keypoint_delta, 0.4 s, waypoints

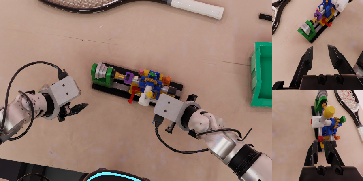R 71 845 205, -52 71 47, 41 -27 87, 14. L -139 824 218, 61 71 34, 45 4 -89, 38. Camera 936, 0 96 28, 100 0 0

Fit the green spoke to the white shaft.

R499500500504494511492502487 L414556469490472589442474560
